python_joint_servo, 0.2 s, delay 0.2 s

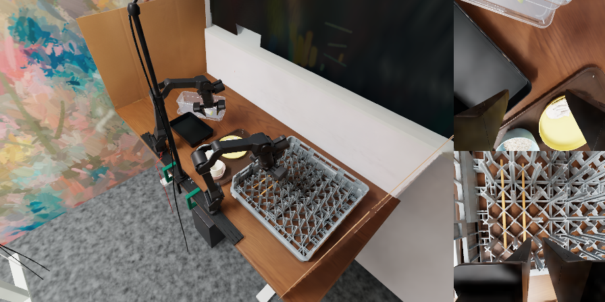R joints -21 79 68 -62 0 -21, 273 -353 179, 28 -10 -95, -2 -99 10, 13. L joints -13 98 83 -66 -5 -63, 341 187 157, 17 5 -98, 77 -63 11, 66. Camera -325 -743 1100, 43 51 -75, 76 -65 0
right.servo_j([-0.363, 1.379, 1.185, -1.075, 0.001, -0.358])
right.gripper.move(0.013)
left.servo_j([-0.220, 1.706, 1.447, -1.150, -0.081, -1.104])
left.gripper.move(0.066)

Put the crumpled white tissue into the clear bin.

left.servo_j([-0.488, 1.623, 1.235, -0.924, -0.162, -0.799])
